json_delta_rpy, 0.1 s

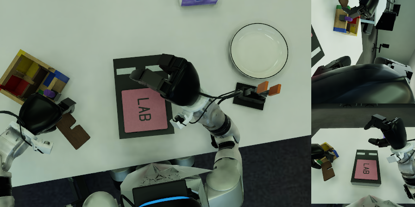R 279 4 264, 35 87 -34, 5 34 94, 43, tips -30 61 129, -31 111 124, -56 44 53. L 235 235 110, -15 -12 -98, 56 -83 2, 48, tips 27 55 123, 32 115 125, 53 41 49. Camera 154 -9 780, 12 -2 -99, -16 -99 0

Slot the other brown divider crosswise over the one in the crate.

{"right": {"position": {"x": -7.2, "y": 6.9, "z": 2.8}, "rotation": {"roll": 1.7, "pitch": -0.1, "yaw": 1.5}, "grip": 0.41}, "left": {"position": {"x": 4.2, "y": -5.5, "z": 11.0}, "rotation": {"roll": -0.5, "pitch": 0.0, "yaw": 1.6}, "grip": 0.42}}
